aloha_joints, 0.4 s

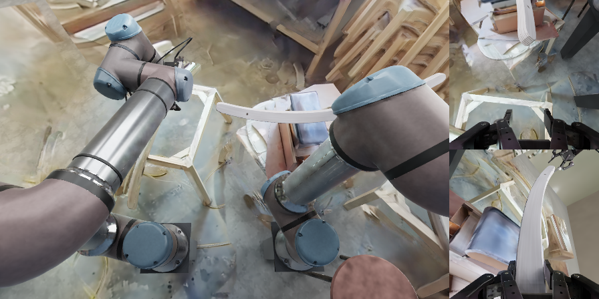R joints 26 -79 115 -86 -45 -21, 442 -402 259, 44 71 -55, 65 17 74, 46. L joints 76 -92 113 -114 -105 -93, 462 176 314, -1 -26 -97, -98 17 -3, 52. Camera -34 14 1018, 41 1 -91, -1 -100 -1
[1.328, -1.612, 1.979, -1.983, -1.838, -1.632, 0.59, 0.454, -1.384, 2.007, -1.494, -0.789, -0.375, 0.53]

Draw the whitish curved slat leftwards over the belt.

[1.077, -1.635, 1.935, -2.011, -1.825, -1.945, 0.60, 0.266, -1.121, 1.667, -1.219, -0.710, -0.824, 0.07]
